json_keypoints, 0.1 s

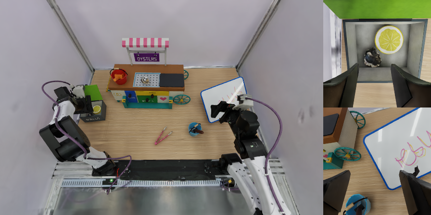R 253 -274 225, 97 7 -24, 0 -96 -27, 87. L 330 481 92, 57 6 -82, 10 -99 0, 53. Camera -116 13 863, 51 2 -86, -1 -100 -2
{"right": {"points": [136.9, -282.0, 254.0, 252.9, -222.2, 238.8, 253.0, -325.4, 210.4]}, "left": {"points": [261.2, 474.0, 190.5, 333.3, 444.8, 92.1, 325.9, 517.6, 92.3]}}

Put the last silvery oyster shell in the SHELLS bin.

{"right": {"points": [136.9, -282.0, 253.9, 252.9, -222.2, 238.9, 253.1, -325.4, 210.5]}, "left": {"points": [260.7, 473.6, 202.3, 334.1, 445.4, 104.6, 326.4, 518.4, 105.3]}}
